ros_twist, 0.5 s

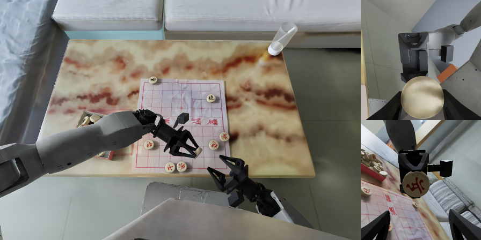R 259 -44 205, 44 89 15, 56 -40 72, 68. L 288 33 216, -43 -90 1, -67 32 67, 45. Base. Head 8 68. Camera 154 66 822, 37 5 -93, 15 -99 0

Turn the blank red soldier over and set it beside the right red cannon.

right_twist: {linear: {x: -0.004, y: 0.027, z: 0.007}, angular: {x: 0.00, y: -0.04, z: 0.06}}
right_gripper: {position: 0.068}
left_twist: {linear: {x: -0.001, y: -0.028, z: 0.004}, angular: {x: -0.09, y: 0.05, z: 0.00}}
left_gripper: {position: 0.040}
cmd_vel: {linear: {x: 0.000, y: 0.000}, angular: {z: 0.000}}
head: {pan: 0.00, tilt: 0.00}
